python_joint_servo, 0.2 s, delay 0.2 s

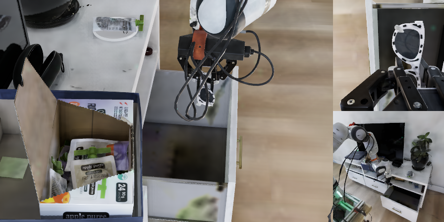R joints -21 55 -3 -117 11 174 57, 477 -225 -22, 3 0 -100, 100 1 3, 27. Camera 432 829 747, 10 -77 -63, -99 -13 0
arm.servo_j([-0.360, 0.955, -0.046, -2.047, 0.190, 3.045, 0.997])
arm.gripper.move(0.027)

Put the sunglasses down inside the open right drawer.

arm.servo_j([-0.411, 1.400, -0.002, -1.657, 0.180, 3.138, 0.983])
arm.gripper.move(0.000)
